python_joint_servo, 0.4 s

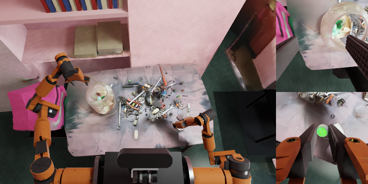R joints 119 -75 -102 -116 33 123 1, 347 -234 175, 23 18 -96, 48 -88 -5, 18. L joints -150 -68 132 -104 -58 125 -56, 523 355 411, 13 0 -99, -1 -100 0, 70. Camera -29 22 1453, 43 0 -90, 0 -100 0
right.servo_j([2.081, -1.317, -1.777, -2.030, 0.578, 2.143, 0.011])
right.gripper.move(0.018)
left.servo_j([-2.615, -1.192, 2.299, -1.820, -1.005, 2.179, -0.983])
left.gripper.move(0.070)

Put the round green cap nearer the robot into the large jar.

right.servo_j([2.107, -1.381, -1.759, -2.127, 0.618, 2.073, 0.001])
right.gripper.move(0.014)
left.servo_j([-2.700, -1.136, 2.182, -1.746, -1.041, 2.266, -0.850])
left.gripper.move(0.073)
